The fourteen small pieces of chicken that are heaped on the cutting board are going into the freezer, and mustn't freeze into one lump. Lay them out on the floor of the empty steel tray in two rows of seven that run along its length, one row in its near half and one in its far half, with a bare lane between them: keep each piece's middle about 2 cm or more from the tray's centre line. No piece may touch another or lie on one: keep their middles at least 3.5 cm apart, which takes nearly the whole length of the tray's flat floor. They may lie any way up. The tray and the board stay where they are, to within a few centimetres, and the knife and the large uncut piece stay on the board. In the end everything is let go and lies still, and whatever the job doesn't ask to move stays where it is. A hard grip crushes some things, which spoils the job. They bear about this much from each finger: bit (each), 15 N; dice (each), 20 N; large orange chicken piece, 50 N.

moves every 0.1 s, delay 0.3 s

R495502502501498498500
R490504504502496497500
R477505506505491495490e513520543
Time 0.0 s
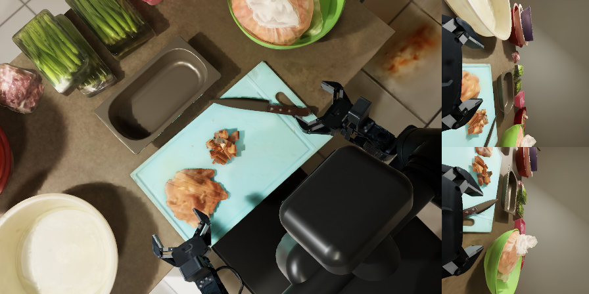C581 R552721320425527560562497579107e653679232 L469720243446524581583501555107e547679133

R467508507506487494490e513528557
R474503505504489496491
R474501503503490497488
R468504500503487496491
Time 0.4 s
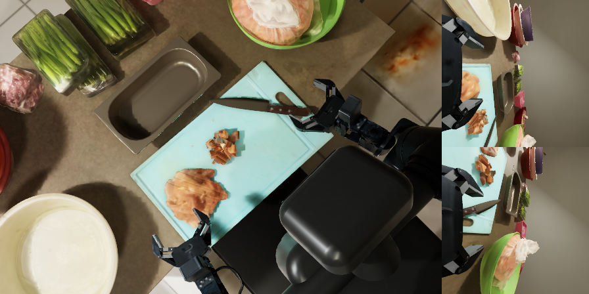C581 R545725321421530553553489584100e654684241 L469720243446524581583501555107e547679133

R471501501504488498493
R470499500504487497489
R466502495503485495490
R473497497503489497493
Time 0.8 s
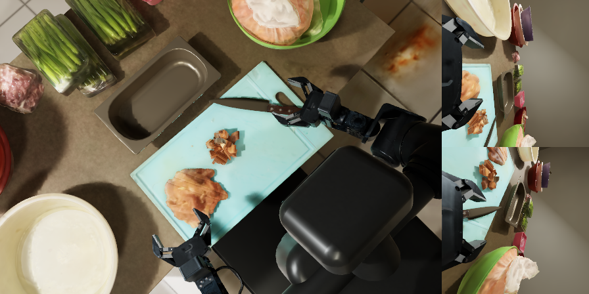C581 R534726322415532542538484591089e654693257 L469720243446524581583501555107e547679133

R474497496505489496490
R470499492506486493492
R468496491508484492489
R470493492509484491493
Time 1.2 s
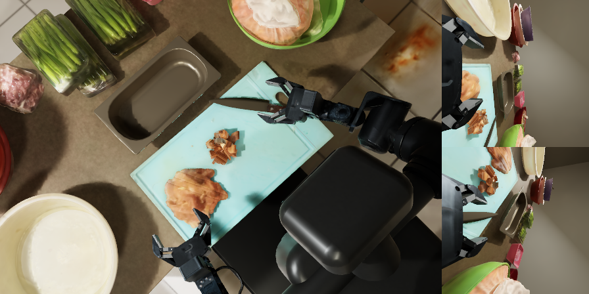C581 R524728319412538528521479595078e650699271 L469720243446524581583501555107e547679133

R474493492510485490491
R476492494511486491494
R478494494511487491492
R481495495512487490495
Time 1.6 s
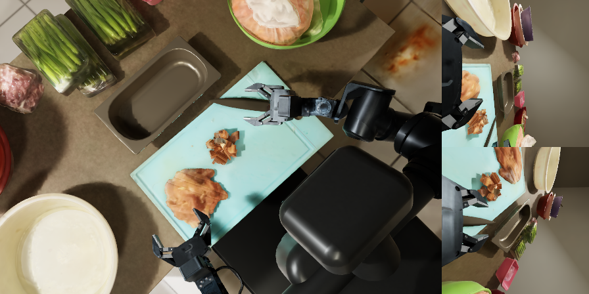C581 R513728315415550512494466594065e640703292 L469720243446524581583501555107e547679133

R482494495512487490494
R483493497512487490500
R484494497511487490494
R486495499511487490500
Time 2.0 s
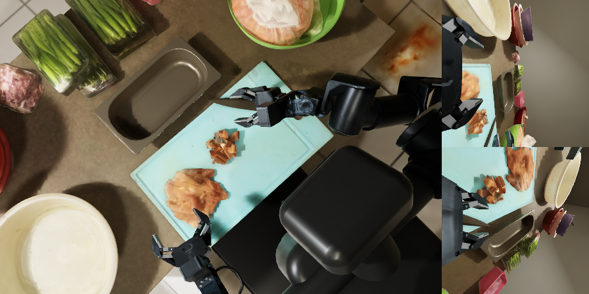C581 R506728312422562506471456585057e629702309 L469720243446524581583501555107e547679133

R487496500512487490495
R488497501512487489500
R488497500511487489495
R488496501511487490500
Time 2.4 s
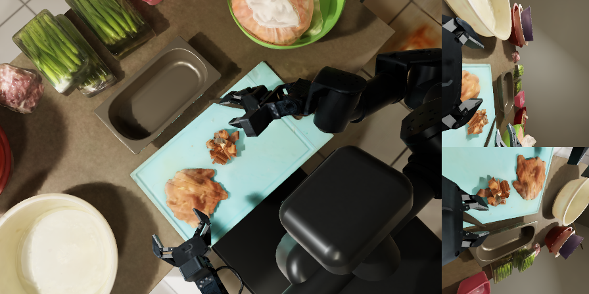C581 R503728310431572502452452573052e617697322 L469720243446524581583501555107e547679133

R488496502510486490500
R489497502509486490500
R490496503509486490500
R491497502509486489500
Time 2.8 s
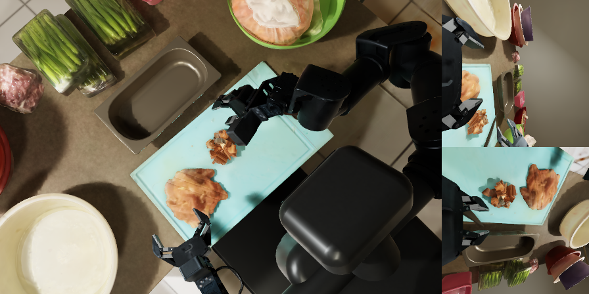C581 R499729309445584499429454553048e603688333 L469720243446524581583501555107e547679133

R490497503509486490494
R490498502508486490494
R491498503508486489494
R491498503507485489500
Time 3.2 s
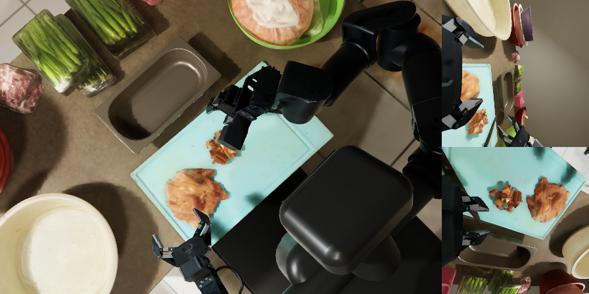C581 R497729308458591499415461535046e594680338 L469720243446524581583501555107e547679133

R492498503506485490500
R493499503506486489500
R493499503505486489500
R492499502504485489500
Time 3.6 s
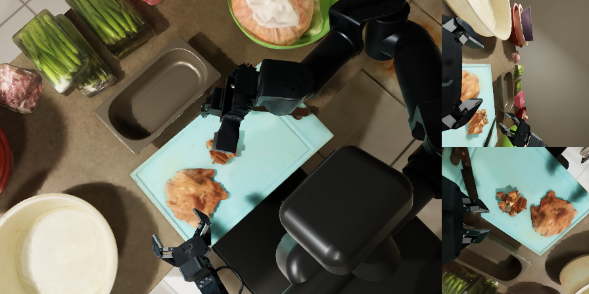C581 R494729308473596499404473512041e585674340 L469720243446524581583501555107e547679133

R493499503504486489495
R493499503503487490495
R495499502502490493500
R496499503502494495500
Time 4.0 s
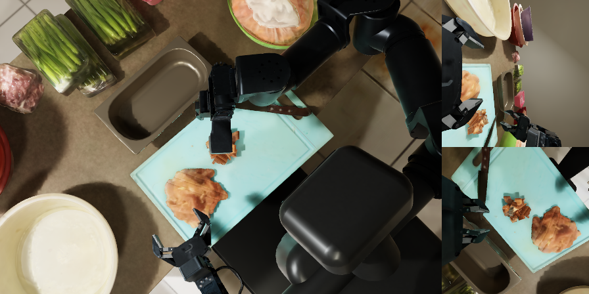C581 R493729308490599501401490490040e577669340 L469720243446524581583501555107e547679133

R498500501501497497500
hold
hold
hold
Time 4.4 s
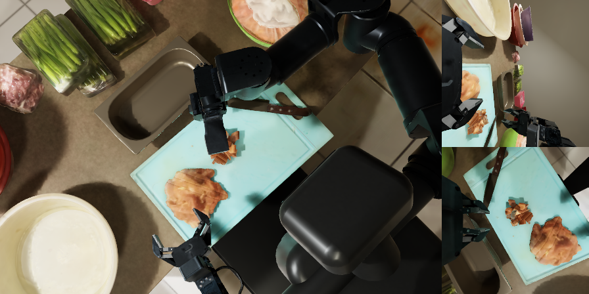C581 R491729309497600502402498480037e572666340 L469720243446524581583501555107e547679133

hold
R501501499500498500500
R503501497500496501500
R505503494500490501500
R507504491501485501500
R509505489502483501500
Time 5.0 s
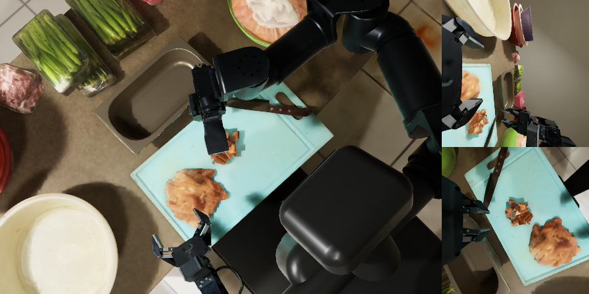C581 R492729308497600502403498477037e572666340 L469720243446524581583501555107e547679133

R510505487501482502500
R510505487501481502500
R510505488502480501500e503493503
R510505487502480501500e501493502
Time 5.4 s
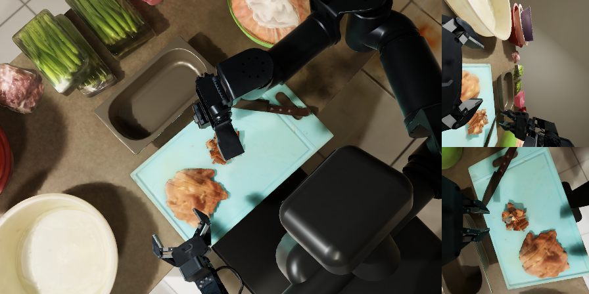C581 R495731303495600503411497454037e574665340 L469720243446524581583501555107e547679133

R509505488502481502500
R509505487502481502504
R510505487503481501500
R509505488502482501500
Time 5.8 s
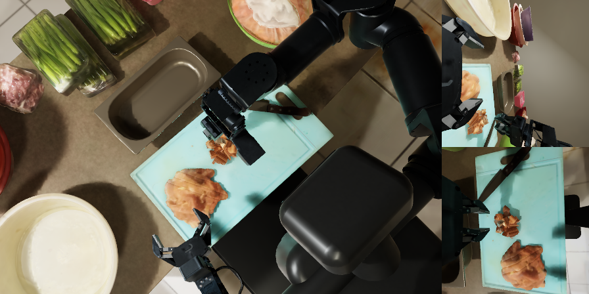C581 R499733298492600503428496431037e574664341 L469720243446524581583501555107e547679133

R508504488502484501500
R506503492502487501500
R505502492501490501500
R504502494501492501500
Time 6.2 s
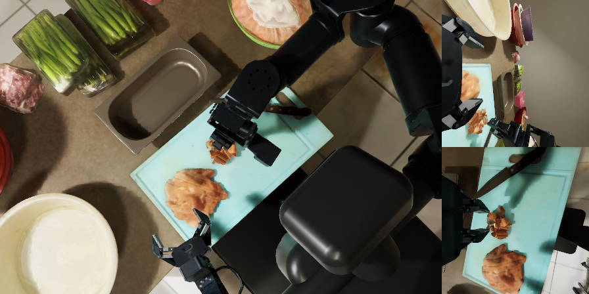C581 R502736294490599504447498415040e574663341 L469720243446524581583501555107e547679133

R504502493501491501500
R503502493501492501500
R503501494501493500500
R503501495501494500500
